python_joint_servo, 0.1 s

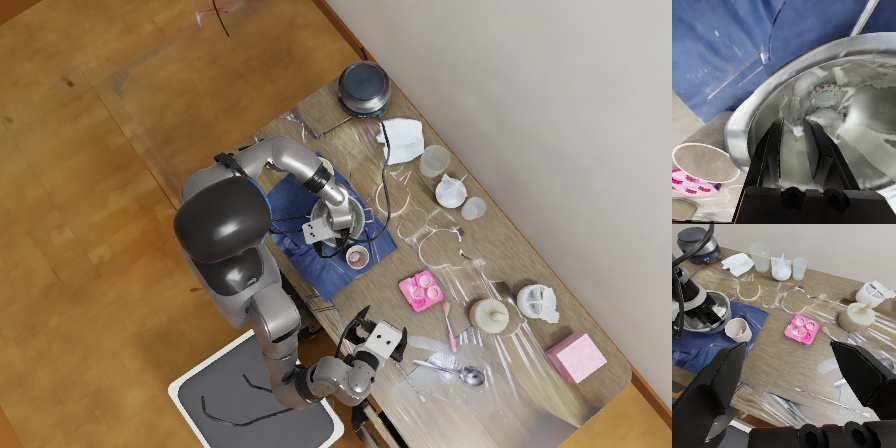R joints 13 -35 -69 -50 13 75 84, 163 -273 205, 75 32 -58, 38 -93 -3, 82. L joints -93 16 -99 19 18 -34 -59, 220 -42 34, -1 0 -100, 38 92 0, 19. Camera 81 -214 1182, 12 17 -98, 80 -60 0
right.servo_j([0.227, -0.613, -1.207, -0.864, 0.235, 1.315, 1.461])
right.gripper.move(0.082)
left.servo_j([-1.623, 0.274, -1.733, 0.338, 0.320, -0.585, -1.024])
left.gripper.move(0.019)

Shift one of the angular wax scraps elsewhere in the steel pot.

left.servo_j([-1.623, 0.272, -1.734, 0.339, 0.322, -0.588, -1.024])
left.gripper.move(0.025)
